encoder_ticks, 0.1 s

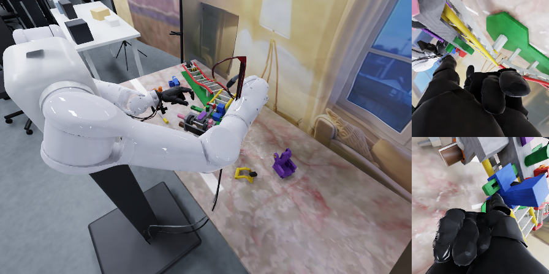R joints -32 -67 33 -58 -6 36 60, 518 -56 156, -36 86 -37, -35 24 91, 0, tips -3 -146 171, -6 -157 173, -18 -134 104, -4 -136 98, 14 -135 95. L joints 92 -42 -44 -112 14 15 43, 415 91 196, 38 -93 2, 93 38 2, 31, tips 7 132 196, 9 174 184, 1 131 108, 14 131 99, 30 132 94. Camera 39 -550 773, 39 54 -75, 81 -59 0
1689,1283,2419,1390,1980,2462,2734,0,-3,-146,171,-6,-157,173,-18,-134,104,-4,-136,98,14,-135,95,3100,1565,1548,778,2212,2215,2543,31,7,132,196,9,174,184,1,131,108,14,131,99,30,132,94

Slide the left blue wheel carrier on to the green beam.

1689,1283,2419,1390,1980,2462,2734,0,-3,-146,171,-6,-157,173,-18,-134,104,-4,-136,98,14,-135,95,3109,1580,1540,762,2208,2216,2544,34,8,133,195,9,174,183,1,131,108,14,131,99,30,132,94
